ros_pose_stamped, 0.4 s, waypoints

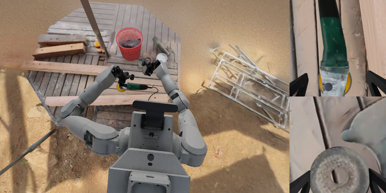R 721 73 14, 11 50 -86, 97 -23 -1, 80. L 511 226 147, -1 -35 -94, -100 1 1, 84. Camera -2 31 1299, 33 2 -94, 11 -99 2
right_pose: {position: {x: 0.7209, y: 0.0728, z: 0.0142}, orientation: {x: -0.757, y: -0.596, z: -0.208, w: 0.170}}
right_gripper: {position: 0.0801}
left_pose: {position: {x: 0.5110, y: 0.2261, z: 0.1472}, orientation: {x: 0.691, y: -0.700, z: 0.123, w: 0.131}}
left_gripper: {position: 0.0836}

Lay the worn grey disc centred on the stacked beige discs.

right_pose: {position: {x: 0.7183, y: 0.0723, z: 0.0388}, orientation: {x: -0.759, y: -0.596, z: -0.206, w: 0.161}}
right_gripper: {position: 0.0662}
left_pose: {position: {x: 0.5108, y: 0.2261, z: 0.1471}, orientation: {x: 0.691, y: -0.700, z: 0.123, w: 0.131}}
left_gripper: {position: 0.0849}
